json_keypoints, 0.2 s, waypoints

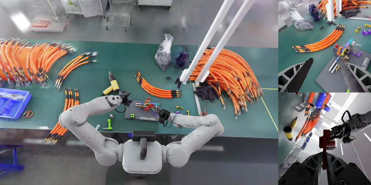R 375 -66 273, 39 92 9, -47 11 87, 6. L 468 94 289, 55 -55 -62, -80 -57 -20, 59. Camera -104 26 1395, 48 0 -88, 3 -100 1
{"right": {"points": [328.4, -176.6, 262.1, 380.9, -67.9, 261.5, 368.5, -64.9, 284.4]}, "left": {"points": [401.7, 160.2, 364.0, 437.0, 71.4, 281.5, 499.4, 116.4, 297.2]}}

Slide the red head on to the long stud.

{"right": {"points": [325.4, -175.2, 253.7, 396.0, -78.8, 269.1, 388.3, -78.2, 287.6]}, "left": {"points": [401.5, 160.4, 363.8, 436.6, 71.4, 281.2, 499.4, 116.6, 297.0]}}
